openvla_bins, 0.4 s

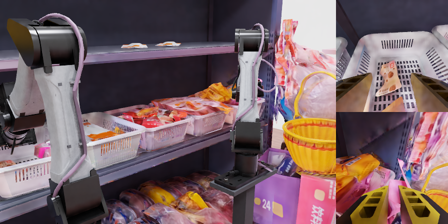R 354 -100 1360, 42 -16 89, 89 -9 -44, 14. L -443 79 924, -50 28 82, 83 -14 55, 63. Camera 412, 0 -97 -25

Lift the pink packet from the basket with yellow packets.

67 137 55 111 47 106 36 174 127 121 146 180 147 171
